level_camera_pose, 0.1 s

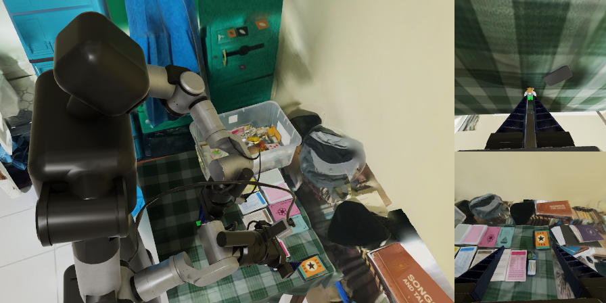R 185 1005 462, 75 56 34, 41 1 -91, 103. L -83 1097 595, -32 94 -11, 32 0 -95, 14. Camera 1123, 0 78 63, 100 0 0
R546751365575556534541501409103 L479774399468594489532500405014

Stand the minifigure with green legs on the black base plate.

L480772398481598492523497403007
